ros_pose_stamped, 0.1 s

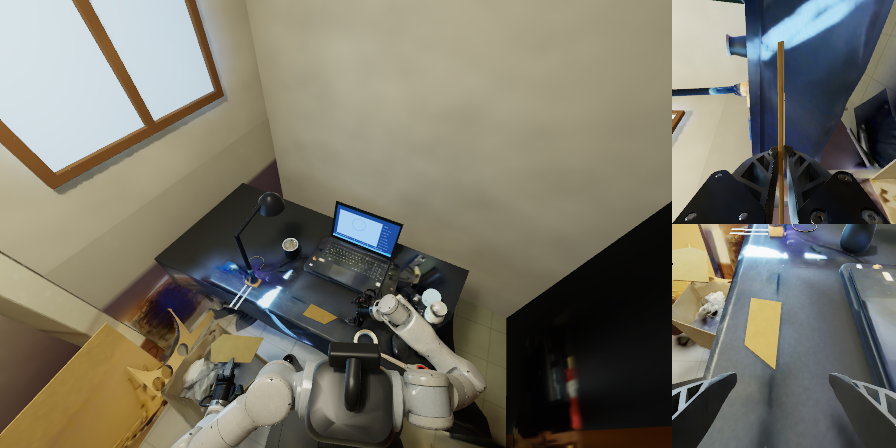R 345 -16 104, 25 64 -73, 93 -36 -1, 80. L 159 491 -41, 98 3 -18, -18 -3 -98, 3. Camera -103 49 1240, 64 1 -77, 4 -100 2
right_pose: {position: {x: 0.3450, y: -0.0157, z: 0.1037}, orientation: {x: -0.769, y: -0.523, z: -0.303, w: 0.210}}
right_gripper: {position: 0.0796}
left_pose: {position: {x: 0.1592, y: 0.4913, z: -0.0408}, orientation: {x: -0.559, y: 0.528, z: -0.452, w: 0.451}}
left_gripper: {position: 0.0025}

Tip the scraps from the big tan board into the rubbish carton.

right_pose: {position: {x: 0.3450, y: -0.0158, z: 0.1036}, orientation: {x: -0.769, y: -0.523, z: -0.303, w: 0.210}}
right_gripper: {position: 0.0798}
left_pose: {position: {x: 0.1929, y: 0.4465, z: -0.0131}, orientation: {x: -0.491, y: 0.546, z: -0.519, w: 0.438}}
left_gripper: {position: 0.0000}
